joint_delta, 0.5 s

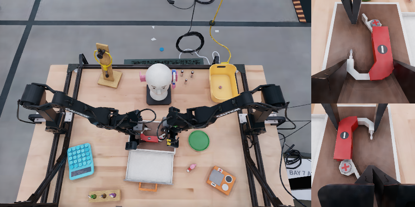R joints 4 101 51 -2 5 7, -15 -38 61, 4 62 -78, 100 -7 0, 0. L joints -4 99 46 3 0 -1, -35 51 59, -5 -64 -77, -100 7 1, 64. Camera -308 -17 1031, 40 2 -91, 1 -100 -1

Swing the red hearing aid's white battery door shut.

R572487477502545556500 L498499502498495498459
